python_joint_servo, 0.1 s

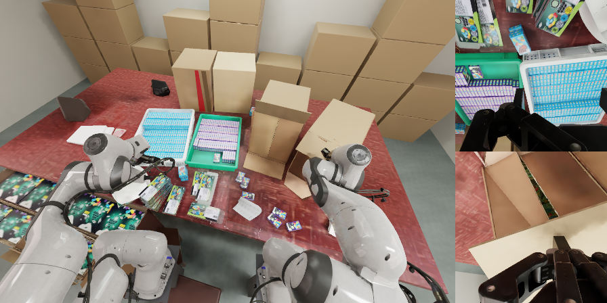R joints -18 -33 -7 -152 -6 157 28, 459 -521 384, 57 -24 -79, 68 68 28, 0. L joints 3 -62 7 -161 4 127 6, 353 360 394, 47 2 -88, 2 100 3, 88. Camera -114 -45 1078, 64 4 -77, 9 -100 2
right.servo_j([-0.318, -0.578, -0.130, -2.656, -0.109, 2.746, 0.486])
right.gripper.move(0.000)
left.servo_j([0.051, -1.084, 0.119, -2.811, 0.072, 2.222, 0.113])
left.gripper.move(0.088)

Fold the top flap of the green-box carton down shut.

right.servo_j([-0.347, -0.448, -0.115, -2.631, -0.135, 2.824, 0.499])
